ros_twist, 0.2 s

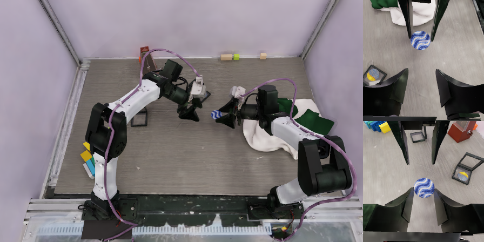R 327 -115 140, 27 92 -27, 96 -28 3, 42. L 342 -33 140, -18 -84 -51, -98 20 0, 57. Camera -168 9 951, 50 3 -87, 0 -100 -3

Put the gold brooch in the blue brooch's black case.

right_twist: {linear: {x: -0.036, y: -0.140, z: -0.003}, angular: {x: 0.00, y: -0.02, z: 0.03}}
right_gripper: {position: 0.038}
left_twist: {linear: {x: 0.055, y: -0.009, z: -0.026}, angular: {x: -0.06, y: -0.05, z: 0.69}}
left_gripper: {position: 0.058}
